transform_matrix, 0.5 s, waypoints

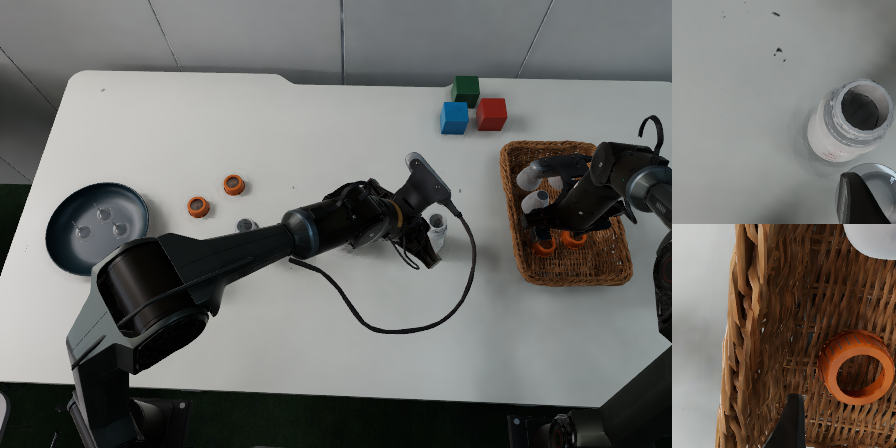R 345 -356 82, 0 0 -100, 17 -98 0, 69. L 323 -101 146, 34 -45 -83, -81 -59 -1, 21. Camera -4 1 858, 41 4 -91, 4 -100 -2
right matrix: 0.985 0.173 -0.001 0.345 0.173 -0.985 0.003 -0.356 -0.001 -0.003 -1.000 0.082; gripper: 0.069
left matrix: 0.484 -0.808 0.336 0.323 -0.671 -0.589 -0.450 -0.101 0.561 -0.008 -0.827 0.146; gripper: 0.021

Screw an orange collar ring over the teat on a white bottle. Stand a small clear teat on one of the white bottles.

right matrix: 0.985 0.172 -0.004 0.344 0.172 -0.985 0.004 -0.357 -0.004 -0.004 -1.000 0.057; gripper: 0.050
left matrix: 0.481 -0.811 0.334 0.337 -0.674 -0.585 -0.451 -0.129 0.561 -0.008 -0.828 0.143; gripper: 0.017
